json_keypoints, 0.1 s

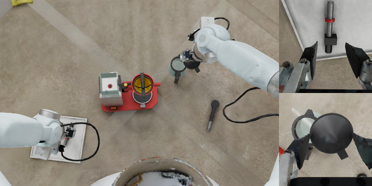R 551 -227 98, 14 6 -99, -10 -99 -7, 66. L 353 265 43, 16 -7 -98, 41 91 0, 42. Camera 102 24 1435, 25 -3 -97, -11 -99 0
{"right": {"points": [533.9, -233.3, 216.7, 555.4, -184.0, 101.2, 547.0, -269.0, 95.1]}, "left": {"points": [333.4, 273.3, 160.8, 365.6, 292.9, 42.7, 340.0, 236.3, 42.7]}}

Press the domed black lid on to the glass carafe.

{"right": {"points": [537.4, -220.9, 217.8, 558.0, -194.6, 100.5, 547.0, -236.7, 97.3]}, "left": {"points": [333.1, 273.3, 160.6, 365.3, 292.7, 42.5, 339.9, 236.5, 42.4]}}
